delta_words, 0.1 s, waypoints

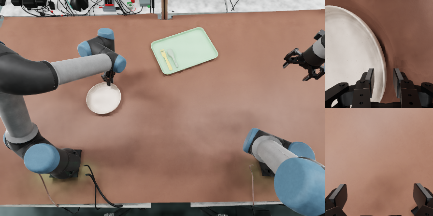R 547 713 439, -1 100 4, 75 3 -66, 85. L -322 992 559, -13 90 -42, 28 44 85, 26. Camera 1029, -1 93 37, 100 2 0

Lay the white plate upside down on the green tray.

L right 1 down 3 near 1 tipaway 0 close 1
